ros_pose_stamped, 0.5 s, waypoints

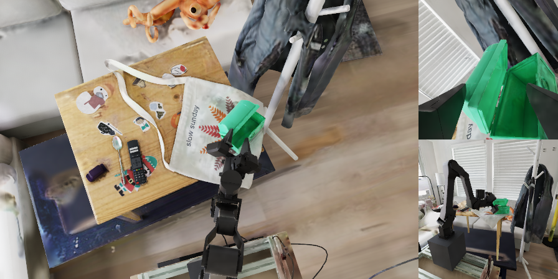R 391 -185 121, 89 -45 -11, -41 -65 -64, 64. Camera 113 -19 1105, 29 -7 -96, -26 -96 0
pose: {position: {x: 0.3914, y: -0.1851, z: 0.1210}, orientation: {x: -0.620, y: 0.413, z: -0.662, w: 0.077}}
gripper: {position: 0.0640}

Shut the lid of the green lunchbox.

pose: {position: {x: 0.3890, y: -0.1799, z: 0.1138}, orientation: {x: -0.556, y: 0.556, z: -0.600, w: 0.148}}
gripper: {position: 0.0509}
